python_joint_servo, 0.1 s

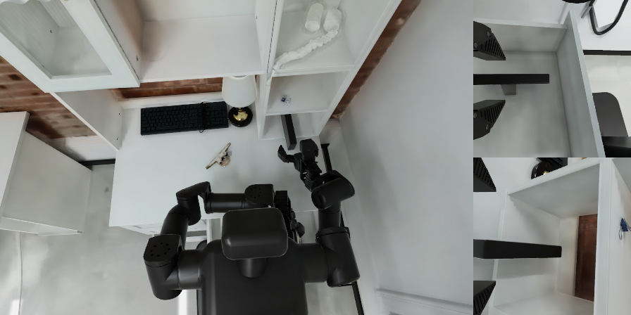R joints 3 -13 -10 -146 -34 82 -11, 483 -236 131, 81 12 -57, 14 -99 -1, 108. L joints -48 4 -87 -105 -27 1 -81, 105 -201 25, -31 -32 -89, 3 94 -35, 54. Camera 15 25 1199, 37 -1 -93, -7 -100 -2
right.servo_j([0.050, -0.232, -0.182, -2.545, -0.587, 1.431, -0.191])
right.gripper.move(0.108)
left.servo_j([-0.841, 0.074, -1.525, -1.830, -0.475, 0.026, -1.410])
left.gripper.move(0.054)

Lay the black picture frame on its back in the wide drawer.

left.servo_j([-0.829, 0.062, -1.542, -1.789, -0.486, 0.016, -1.387])
left.gripper.move(0.046)
